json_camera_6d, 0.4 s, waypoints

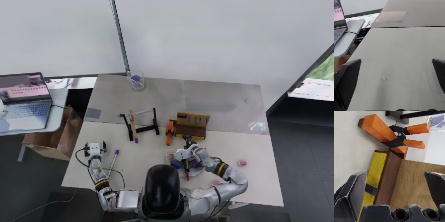R 95 165 1078, -41 -29 86, -21 -89 -40, 66. L -408 183 1140, -29 -63 72, 95 -8 31, 81. Camera 1136, 0 -51 -86
{"right": {"position": [0.095, 0.165, 1.078], "rotation": [-0.886, 0.344, -0.310, -0.207, -0.893, -0.399], "gripper": 0.066}, "left": {"position": [-0.408, 0.183, 1.140], "rotation": [0.132, -0.775, -0.618, 0.948, -0.083, 0.306], "gripper": 0.081}}

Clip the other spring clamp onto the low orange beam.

{"right": {"position": [0.119, 0.186, 1.064], "rotation": [-0.845, -0.017, -0.535, 0.281, -0.865, -0.417], "gripper": 0.066}, "left": {"position": [-0.408, 0.183, 1.140], "rotation": [0.132, -0.775, -0.618, 0.948, -0.083, 0.307], "gripper": 0.081}}
